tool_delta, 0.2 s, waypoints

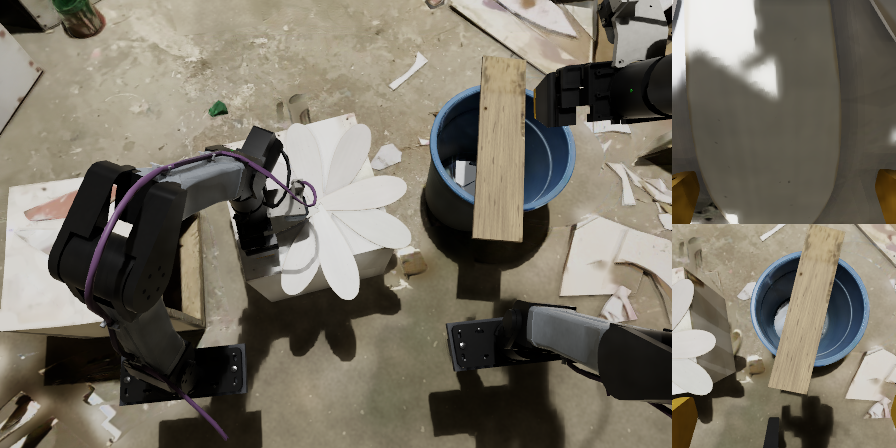R 307 484 311, -5 88 47, 99 0 11, 93. L -158 834 255, -1 100 -4, 26 -3 -96, 89. Camera 1169, -1 96 29, 100 1 0

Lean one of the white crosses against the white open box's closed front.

L504493504503502500494
